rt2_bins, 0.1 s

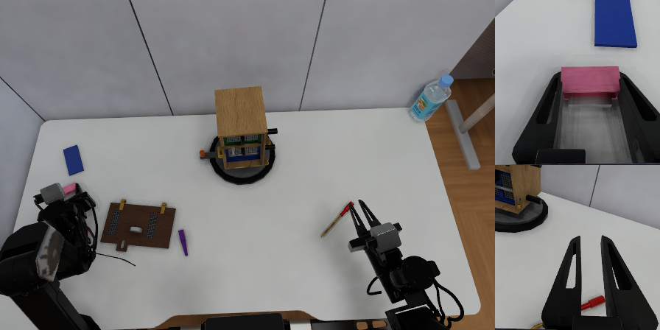R 285 -259 178, 96 27 -7, 28 -95 17, 19. L 422 471 15, 84 40 -37, 43 -90 0, 44. Camera 72 -12 879, 42 -1 -91, -5 -100 -1

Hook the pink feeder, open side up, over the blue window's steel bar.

0 128 128 128 128 128 128 204 127 128 132 128 128 128 254
